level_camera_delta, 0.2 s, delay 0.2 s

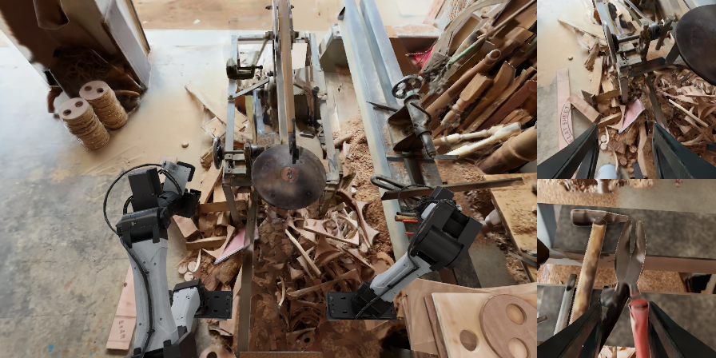R 609 983 348, 56 83 4, 9 -1 -100, 42. L -214 696 349, 19 72 67, 96 -1 -27, 50. Camera 923, 1 87 49, 100 -1 0

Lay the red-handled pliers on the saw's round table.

R493491501500497500458 L500500500500500500501
